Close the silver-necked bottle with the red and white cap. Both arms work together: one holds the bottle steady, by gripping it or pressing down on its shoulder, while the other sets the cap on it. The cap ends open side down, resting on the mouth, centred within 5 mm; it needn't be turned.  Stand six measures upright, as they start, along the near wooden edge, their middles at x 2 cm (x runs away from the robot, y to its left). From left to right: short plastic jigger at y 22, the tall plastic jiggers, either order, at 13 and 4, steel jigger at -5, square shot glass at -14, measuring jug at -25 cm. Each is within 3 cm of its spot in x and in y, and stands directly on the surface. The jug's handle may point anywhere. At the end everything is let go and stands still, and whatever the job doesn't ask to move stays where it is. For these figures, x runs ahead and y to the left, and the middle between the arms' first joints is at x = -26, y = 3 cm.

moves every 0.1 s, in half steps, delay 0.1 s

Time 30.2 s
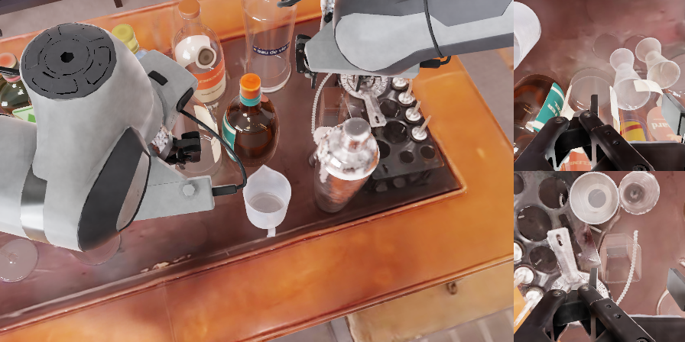C565 R532660364502600499400502508067e603536288 L464654325498598521401501485062e437539208

R506508500 L488510519
R506506500 L489508517
R506504500 L488508519
R506504500 L490508515
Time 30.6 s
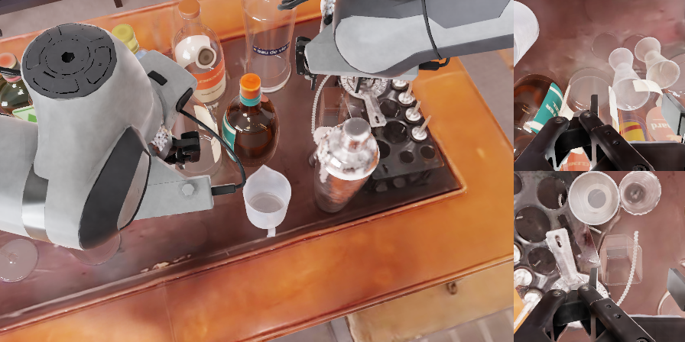C565 R532660364501600499400501508067e603536289 L463655325498598521401501485062e437540209

R505504498 L493506512
R504500495 L497504507
R502496494
R502494494
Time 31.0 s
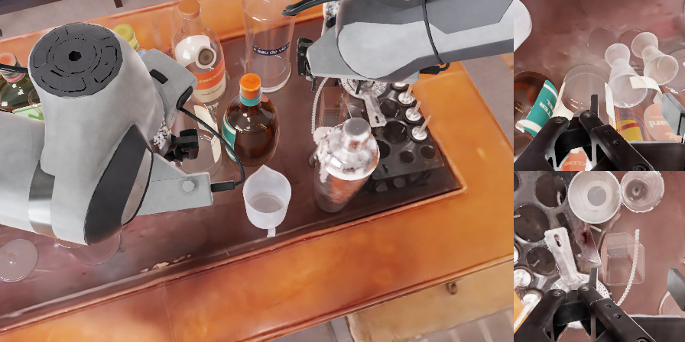C565 R532662364500600500400500509067e603536289 L462656327496598522401499485062e438541210

R501492496
R503492497
R501494496
hold
